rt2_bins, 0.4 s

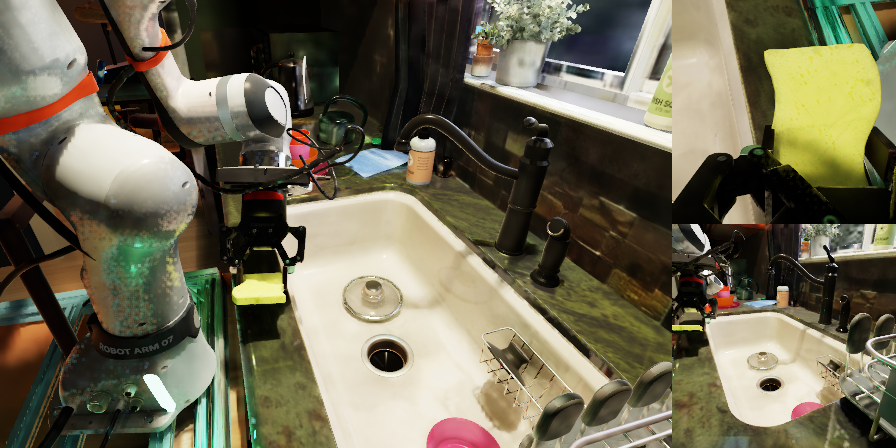R 153 53 48, -14 -66 -73, -99 17 4, 68. Camera 163 -428 454, 19 83 -52, 97 -23 0

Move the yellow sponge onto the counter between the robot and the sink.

0 127 127 118 128 128 128 173
